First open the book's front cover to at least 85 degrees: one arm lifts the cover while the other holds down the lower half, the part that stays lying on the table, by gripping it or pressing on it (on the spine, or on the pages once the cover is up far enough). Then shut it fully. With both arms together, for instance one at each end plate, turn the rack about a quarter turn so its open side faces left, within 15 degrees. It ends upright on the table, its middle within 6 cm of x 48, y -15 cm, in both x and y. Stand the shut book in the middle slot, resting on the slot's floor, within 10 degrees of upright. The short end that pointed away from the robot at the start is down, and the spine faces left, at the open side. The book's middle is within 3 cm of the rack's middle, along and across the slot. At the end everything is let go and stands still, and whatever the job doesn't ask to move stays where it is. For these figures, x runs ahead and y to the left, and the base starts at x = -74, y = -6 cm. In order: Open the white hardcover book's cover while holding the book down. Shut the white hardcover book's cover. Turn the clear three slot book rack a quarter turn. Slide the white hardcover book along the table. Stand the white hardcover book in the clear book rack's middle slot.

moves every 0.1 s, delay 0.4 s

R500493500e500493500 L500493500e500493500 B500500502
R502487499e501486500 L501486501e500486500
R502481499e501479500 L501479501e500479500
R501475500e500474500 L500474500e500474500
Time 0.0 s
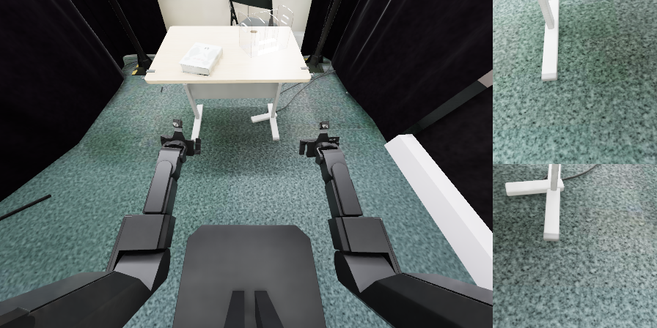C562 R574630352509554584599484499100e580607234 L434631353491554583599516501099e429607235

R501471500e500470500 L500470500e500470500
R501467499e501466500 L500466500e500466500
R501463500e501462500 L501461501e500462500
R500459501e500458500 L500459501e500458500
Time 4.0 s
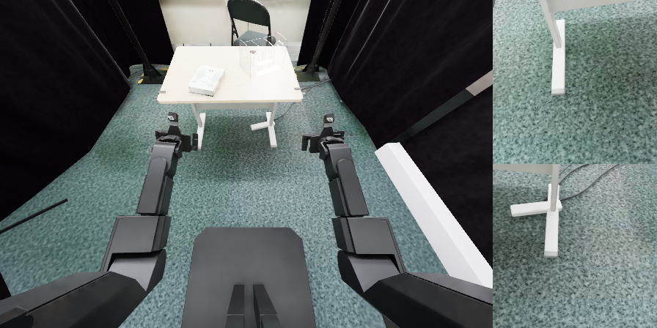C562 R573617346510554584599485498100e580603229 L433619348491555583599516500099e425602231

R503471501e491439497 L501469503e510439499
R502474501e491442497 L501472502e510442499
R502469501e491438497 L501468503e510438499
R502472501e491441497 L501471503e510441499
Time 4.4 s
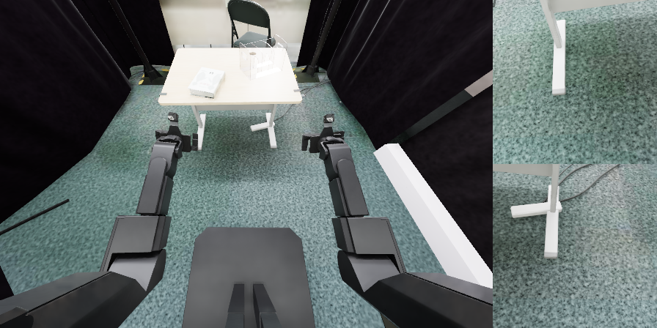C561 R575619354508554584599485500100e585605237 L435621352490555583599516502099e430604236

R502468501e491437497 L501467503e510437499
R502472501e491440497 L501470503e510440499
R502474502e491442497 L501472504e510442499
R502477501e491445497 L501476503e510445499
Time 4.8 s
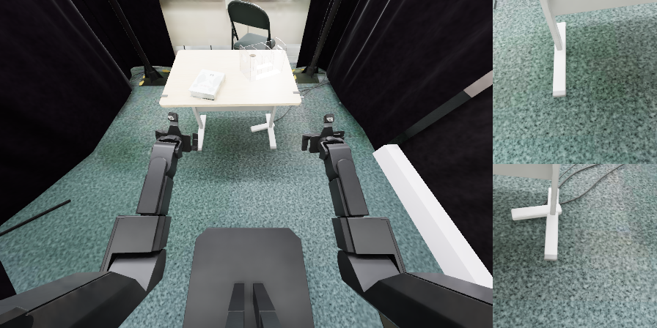C561 R574620350508554584599485500100e584605234 L434621349490555583599516502099e428605233

R502480501e491448497 L501478503e510448499
R502483500e492451497 L501482502e510451499
R503484499e492454497 L500483501e509454499
R502483500e493457497 L501482501e509457499
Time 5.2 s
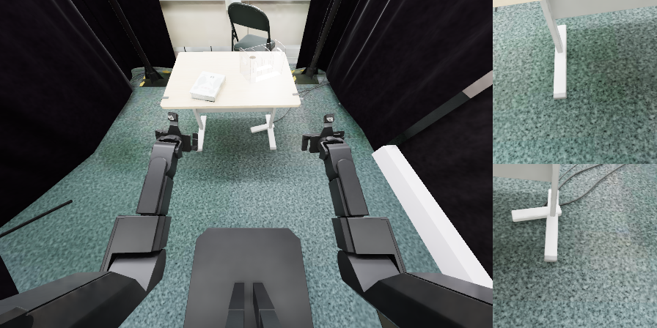C561 R576620351508553584599485500100e585605234 L437621351490554584599516501099e430605234

R502484500e493460497 L501482501e509460499
R502484499e494463497 L503483501e508463499
R500484499e494466498 L501483501e507465499
R498484500e493468498 L500483500e505468499
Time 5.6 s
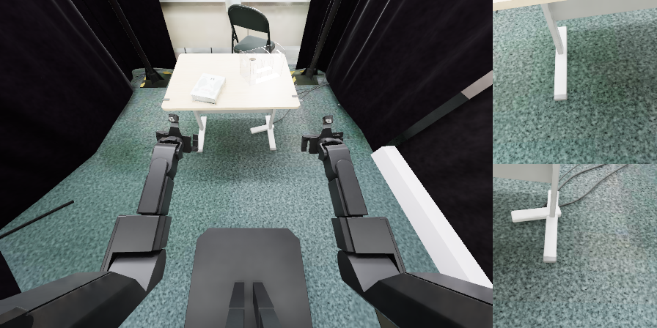C561 R576619350509554584599484499100e584602233 L436621352491554584599516500099e429602235

R498486499e494471498 L500483500e504471499
R500485499e496474498 L499483500e503473499
R501484499e498476498 L498484500e502476499
R500485499e499479499 L499484500e502479499
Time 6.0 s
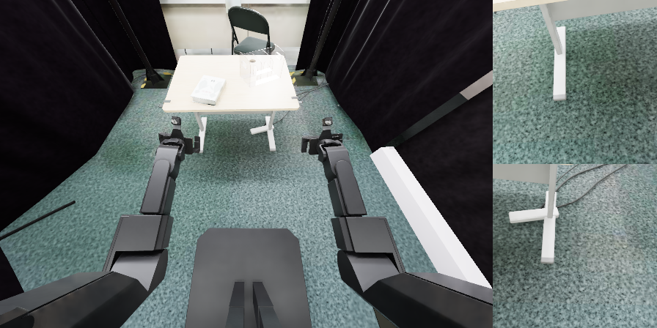C561 R571626352509553584599484500100e579606235 L432628352491554583599516501099e426606234

R499486499e499482499 L500484500e501482499
R498488499e499485499 L500486500e501485499
R499491499e499488499 L501489500e501488500
R498494499e499491499 L501492500e501491499
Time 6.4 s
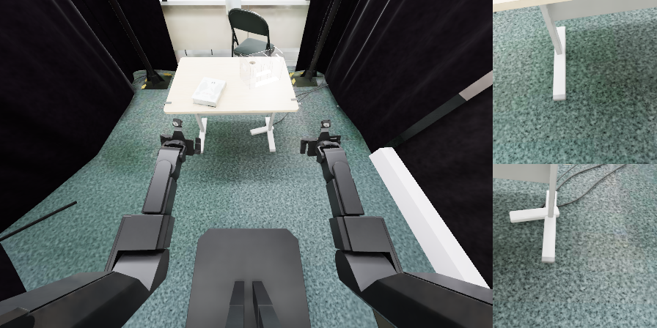C561 R577626350509554584599484499100e583605232 L436628350491555583599516500099e431605233

R499497499 L501495500
R498499500 L501497500
hold
hold
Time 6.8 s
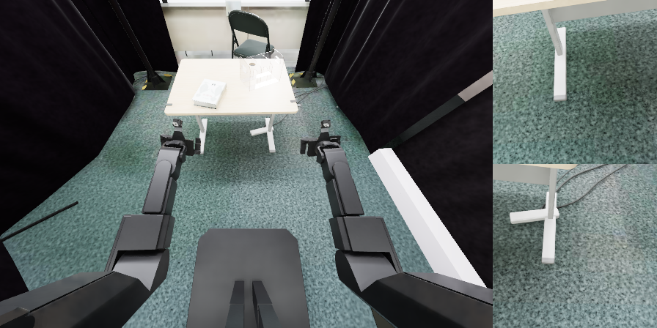C561 R576627351510554584599484499100e582605234 L436629352491555583599516500099e430605235

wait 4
R482499487501496501493 L496499494498501497500
R466499475501492502493 L491498487497502494500
R452499465501490503489 L482493483496502493490
R449495467502490503492 L474497475494503493490
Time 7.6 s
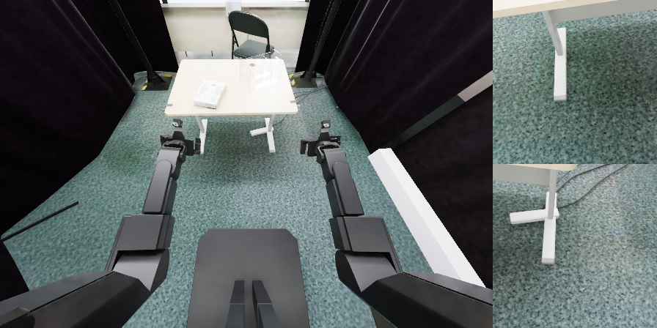C561 R576627351510554584599484499100e581606233 L436629352491555583599516500099e429605235

R450490470504489503488 L472497473494503493489
R451490470504489503492 L474497474494502493495
R453493467502490503488 L476496475494503492491
R451494467502490504492 L476496474494503492494
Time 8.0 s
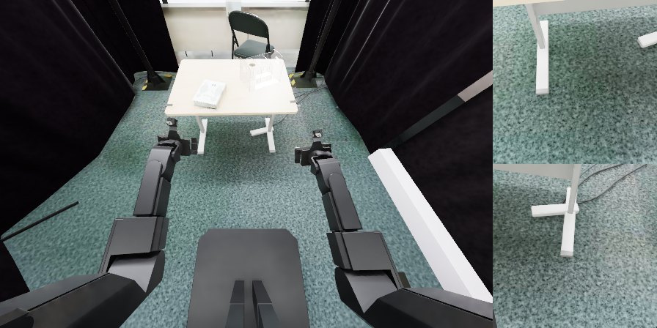C561 R562630339499554584599487510084e579607223 L433627347503560580600503494089e426604231

R451492468503489503488 L473496474494502493491
R451493468502489503492 L475497474493503492494
R452493467502490504488 L476497474493503492491
R451493467502490504492 L474498474493503493494
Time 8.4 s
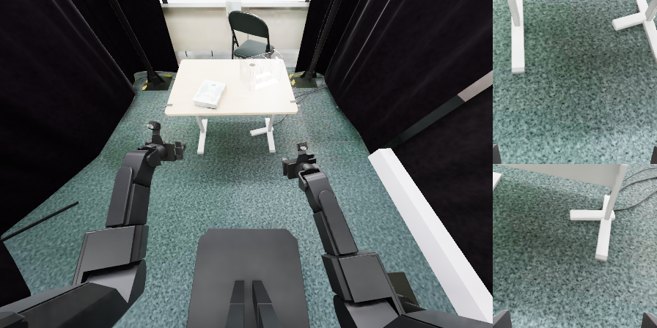C561 R545629328487552584597490522070e575607213 L427625340515565575599490489080e419602226

R451494466502489503488 L475500473493503492491
R452494467502489504492 L474502474492502492494
R452494467502490504488 L474503473491502492491
R452495467502490503492 L474502473492502492494
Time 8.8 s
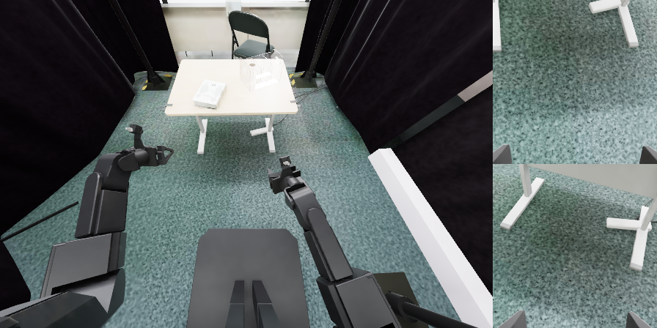C561 R527628315473549583593493535053e572606204 L420622331528567568596475485068e411598220

R451495466501490504488 L473502473492502492491
R453495466501490504492 L474503473491502492494
R453496466501490504488e495498494 L474502474491502492491
R452497465501489503492e495499497 L475501474492503491494
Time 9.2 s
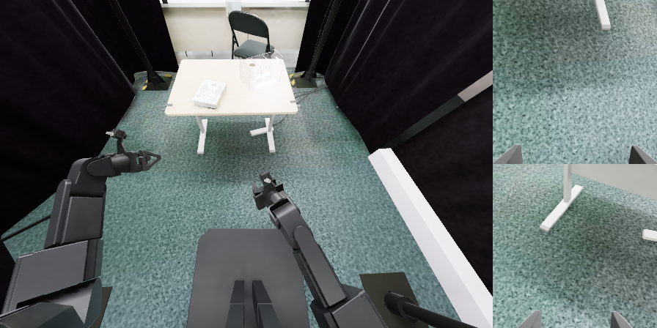C561 R508627301459546579588495548036e568605197 L414620322542568560590460482056e404593216

R470500478501492501489e502501504 L480504482494501496491e480480492
R471503477500494502493 L480505482494500496494e477476492
R481501486500495501500e504502507 L489503484495502497500e485483494
R490504490498497500500e510502511 L491508489495500501500e493492496
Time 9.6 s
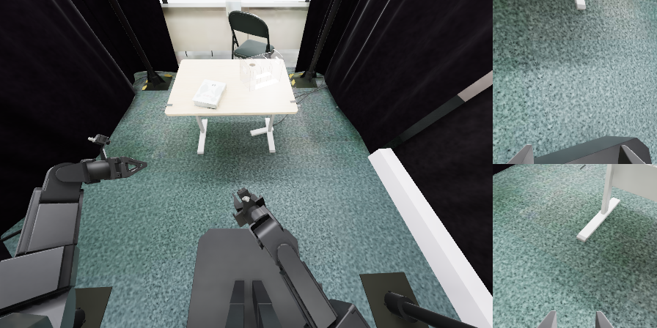C561 R490625288447541574581498559019e564604192 L407618313555566551582446481044e397587212

R480500485501495501500 L491504486495501496500
R483501488502494500492e505503512 L492503486495502496500e489487496
R490503493500496499492e508503515 L489507491496499500500e491489497
R482500489502495500500 L490503488495501498500
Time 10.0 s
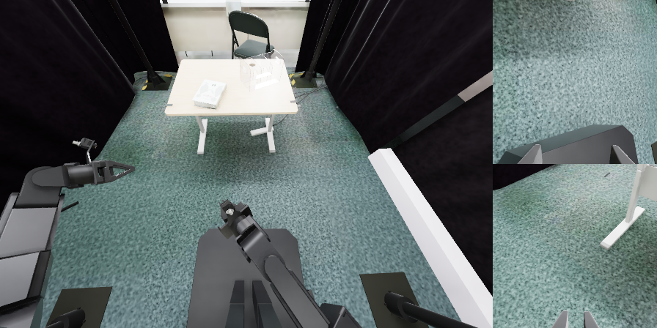C561 R480624281441539570577500564009e564604193 L401617309559565548579441482037e391581210

R485500491502495500500e503503513 L493503488496501497500e490487497
R490503492500496500500e506503515 L492506491497500501500e491488497
R481501488501495500500 L491504486495502498500
R485502492502495499500 L493503489496502497500
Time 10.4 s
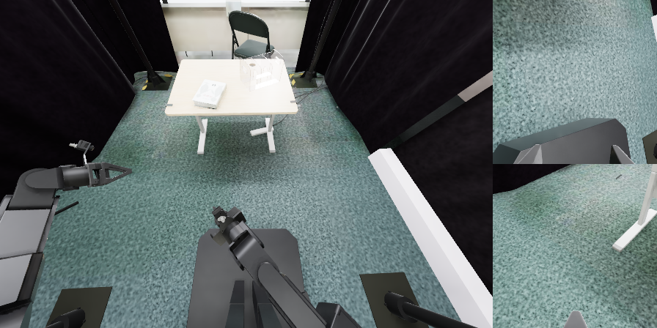C561 R474624277437538568574501567000e565605196 L400617306563563545576437483037e389578210

R491503493500497499500 L491505493496500500500e491488499
L496504495e494491498
R499499501 L497504494
R499498502 L497504494
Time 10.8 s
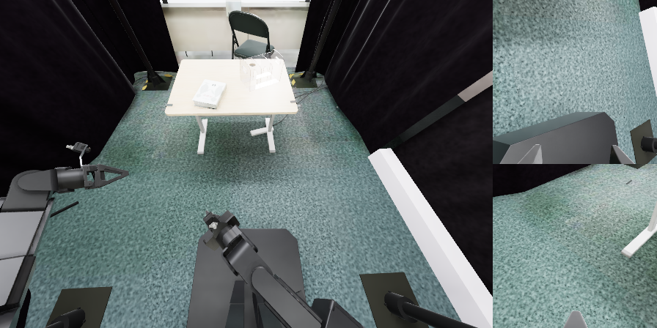C561 R468624272434537565570500571000e565606199 L398616303566561543573434482037e386576209

R498499501 L497504495
R498499501 L498502496
hold
hold
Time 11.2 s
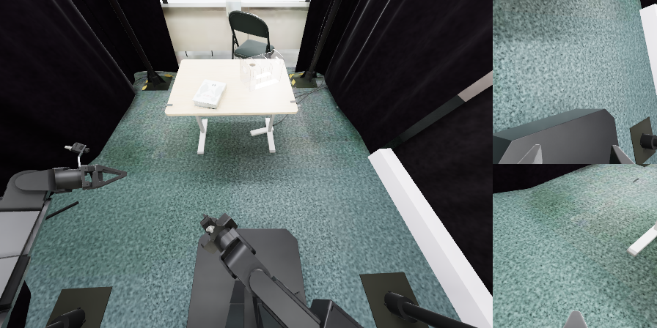C561 R467625271433538564569500572000e565606199 L397617303566562541573434483037e385574210

hold
hold
hold
B505500500
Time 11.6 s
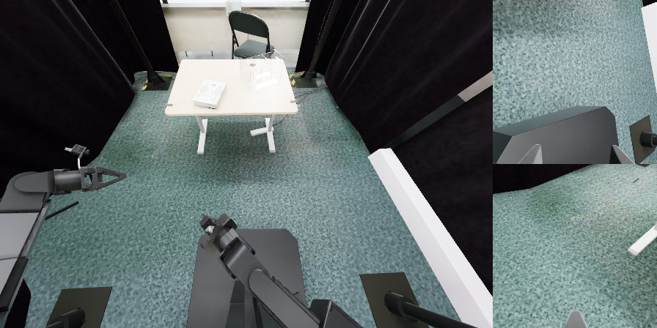C561 R467625271433538564569500572000e565606199 L397618302566563541573433484037e385573209

B510499500
B515499500
B519499500
B520499499
B521499499
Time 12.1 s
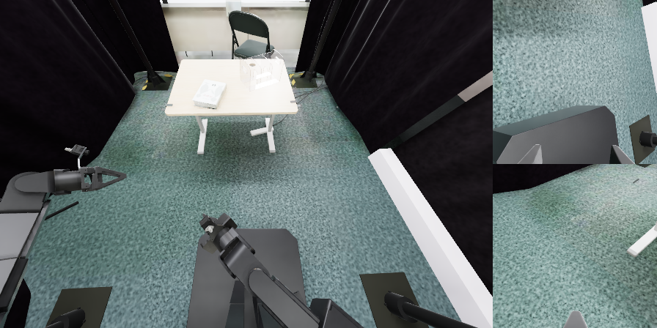C561 R467625271433538564569500573000e565606200 L397618302566563540573433484037e385573209

B520498500
B520498500
B520498500
B520498499
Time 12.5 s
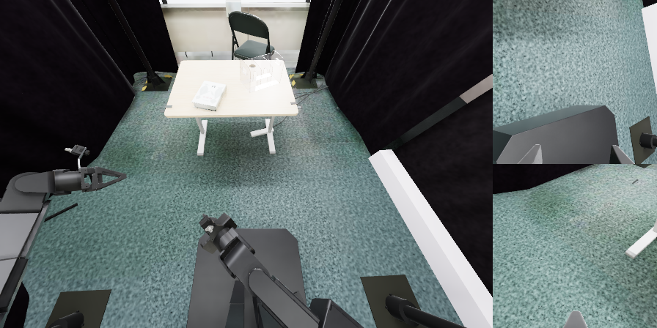C561 R467626272432538563568500573000e566607200 L397619302566563541573433485037e385574209

B520498499
B520498499
B520498500
B520498500
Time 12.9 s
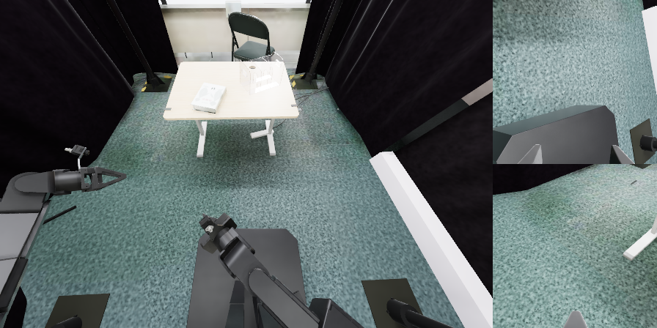C561 R465626273433538564569500572000e562607201 L395619304567563540573433484037e382574211

B520497500
B521497499
B521497499
B521498499
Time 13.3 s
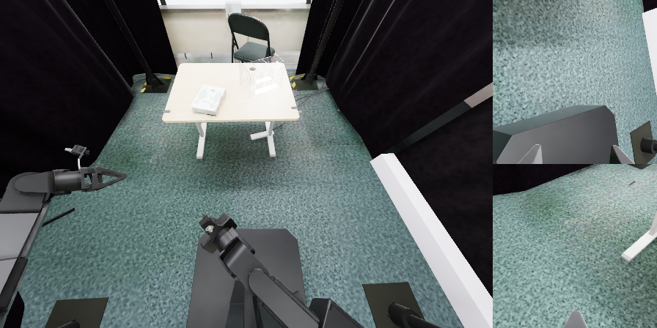C561 R467626271432538563568500573000e565608200 L396619301566563541573433485037e385575208

B520498500
B520498500
B520498500
B520498499
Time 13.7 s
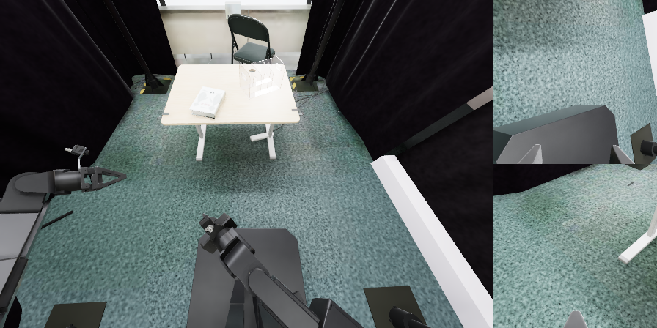C562 R466625274434538565570500572000e564606201 L397618305567563540573433483037e384573212

B520497499
B520497499
B520497499
B520498499
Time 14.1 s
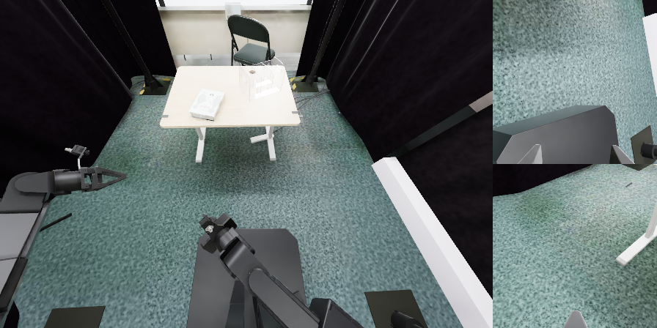C561 R466624272432538564568500573000e564605201 L396617302566563541573433485037e384572210

B520498499
B520498499
B521498500
B521498500
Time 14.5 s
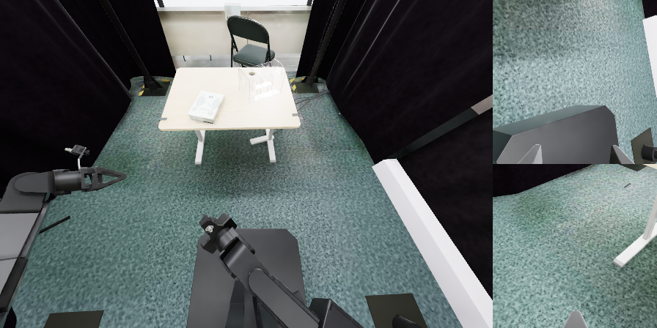C561 R469625272433538564569500573000e567606201 L398617302566563541573433485037e387573210

B521498499
B520497499
B520497499
B520497499
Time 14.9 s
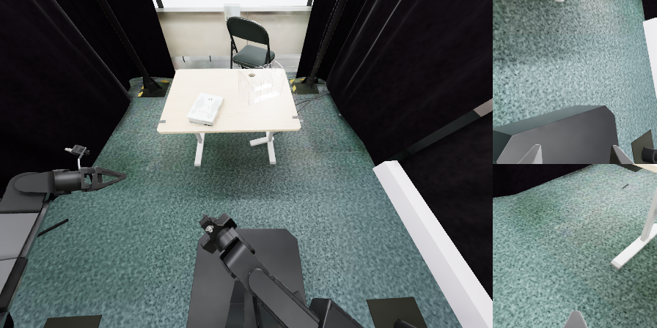C561 R467627269432538563568500573000e566608198 L397620299566563541573433485037e386576206

B520498499
B520498499
B520498499
B520498499
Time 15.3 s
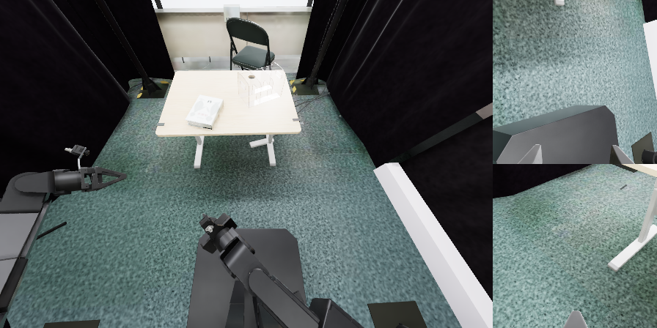C562 R468624269432538564568500573000e566605198 L398617299566563541573433485037e386572207

B520498499
B520497499
B520497499
B520497500
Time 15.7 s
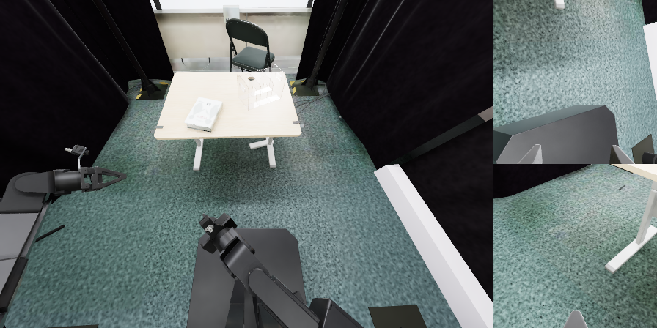C561 R467625272433538564569500573000e565607200 L397618302566563541573433484037e385574209

B521498499
B521498499
B521498499
B520498499
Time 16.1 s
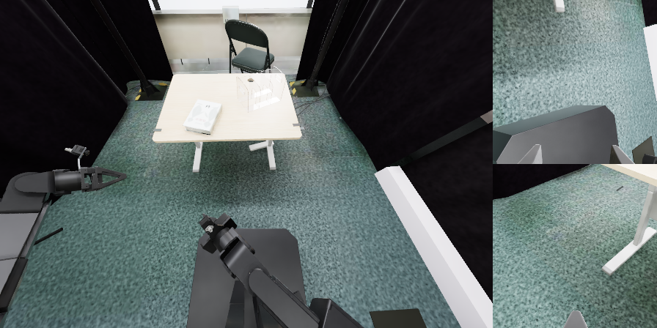C562 R464627270433538564569500572000e562608198 L394620301566563540573433484037e382575208

B520498499
B520497499
B520497499
B520497499
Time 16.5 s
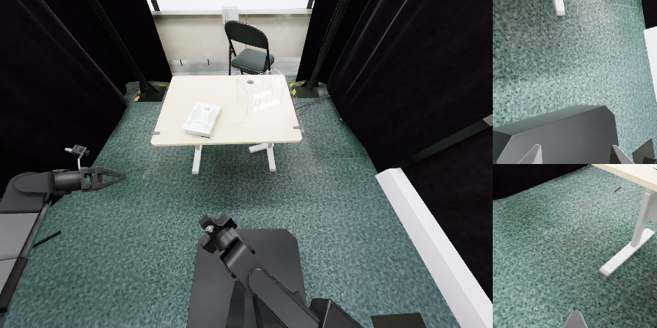C560 R468622274432538563568500573000e566603203 L397615304566563541573433485037e386570211

B520498499
B520498499
B520498499
B520498499
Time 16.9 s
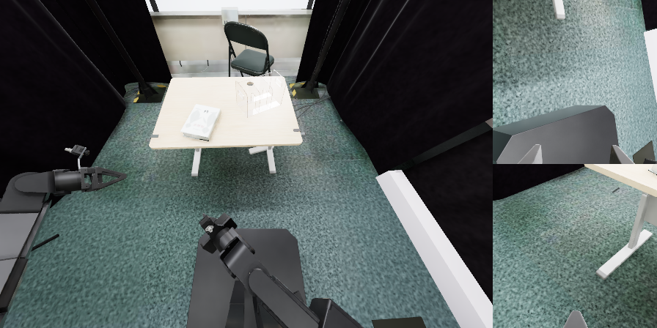C561 R464621271433538564569500572000e562602199 L395614301567563540573433484037e382569209

B521498499
B521498499
B521497500
B520497500
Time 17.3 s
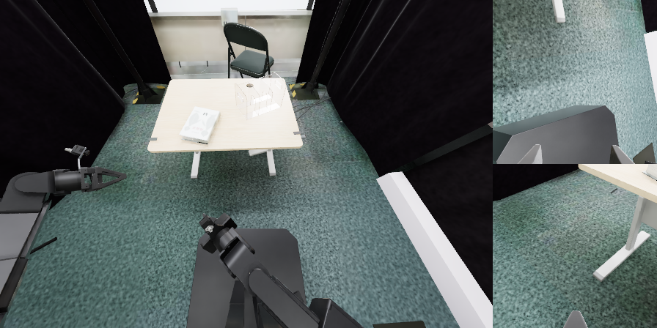C562 R467624273433538564569500573000e565605201 L397617303566563540573433484037e385572210

B520497499
B520498499
B520498499
B520498499
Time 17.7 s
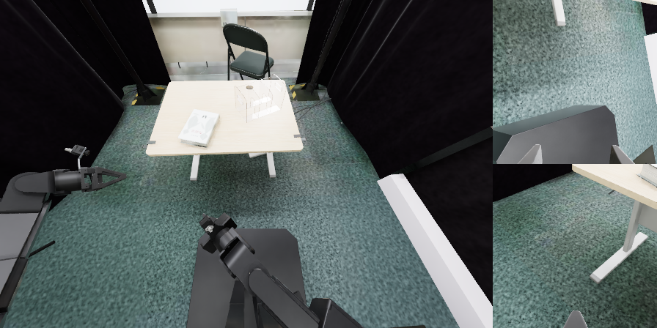C561 R466624271433538564569500573000e564605200 L396617302566563541573433484037e384572209

B520498499
B520498499
B520497499
B520497499
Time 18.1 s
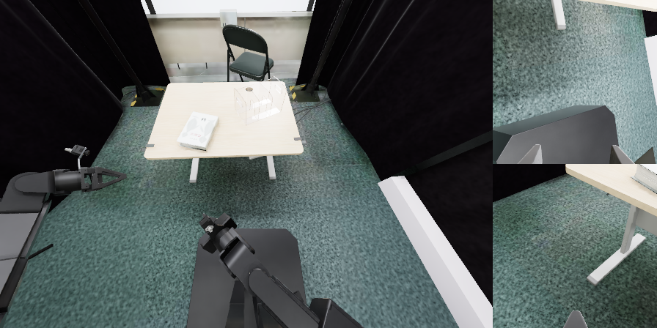C561 R468627271432538562567500574000e568608201 L398619300566563542573433486037e387575207

B520497499
B521498499
B521498499
B521498499
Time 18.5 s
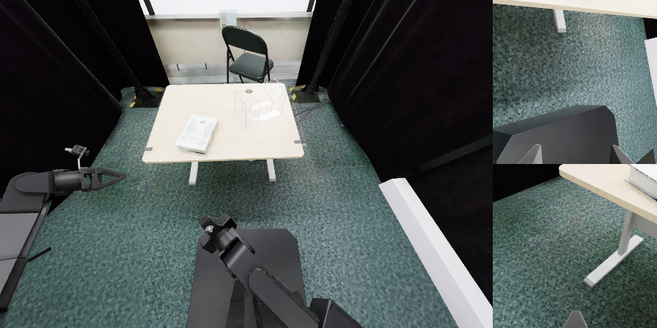C562 R465624273433538564569500573000e563605201 L395616303566563540573433484037e383572210

B520498499
B520498499
B520498500
B520498499
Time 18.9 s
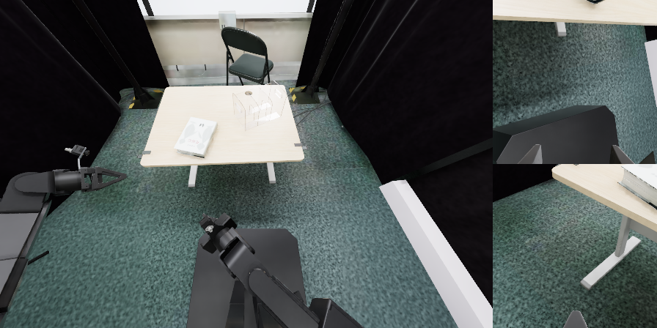C561 R467625273433538564569500573000e565606201 L397617303566563540573433484037e385573210

B520497499
B520497499
B520497499
B520498499
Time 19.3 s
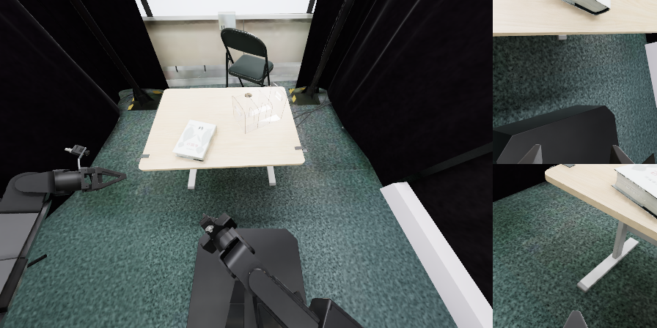C561 R467623272433538564569500573000e565605200 L396616302566563541573433484037e385572209

B520498500
B520498500
B521498499
B521497499
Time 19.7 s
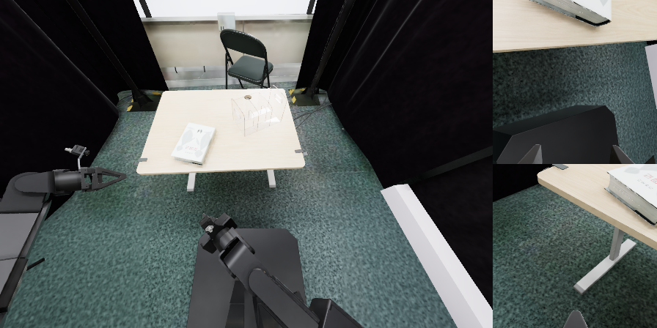C561 R465625272432538563568500573000e563606201 L394618301566563541573433485037e383574209

B521497499
B520497499
B520498499
B520498499
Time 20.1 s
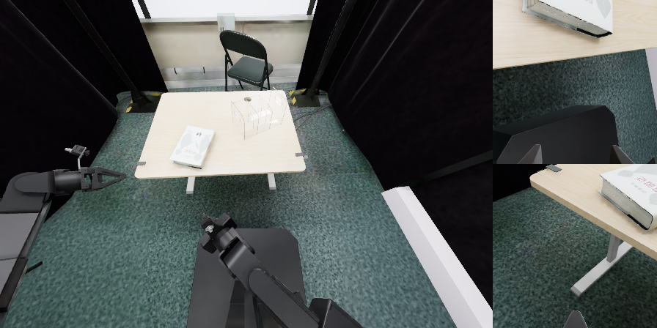C561 R467626273433538564569500573000e565607201 L397619303566563540573433484037e385575211

B520498499
B520498499
B520498499
B520498499
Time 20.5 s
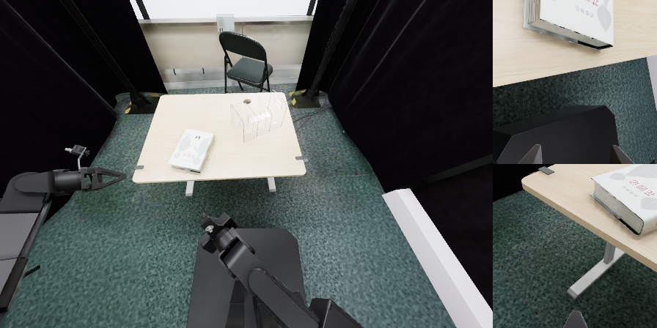C561 R468627272433538564569500573000e566608200 L398620302566563540573433484037e386575210

B520498499
B520497500
B521497499
B521497499
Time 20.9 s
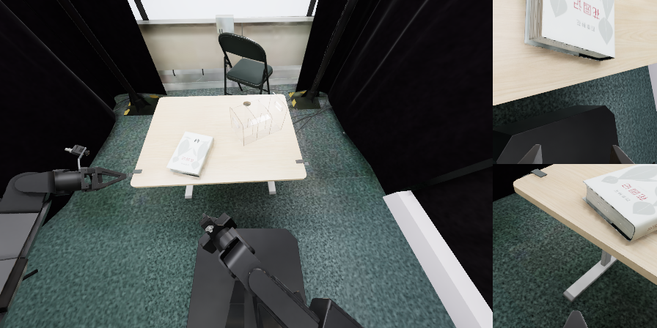C561 R466627273433538564569500573000e565608201 L396620303566563540573433484037e384575211

B521498499
B520498499
B520498499
B520498499
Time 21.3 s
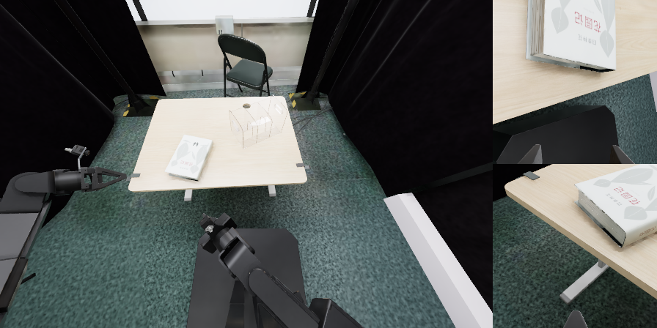C562 R467626272432538563568500573000e566607201 L397618302566563541573433485037e386574209

B520498499
B520498500
B520497500
B520497499
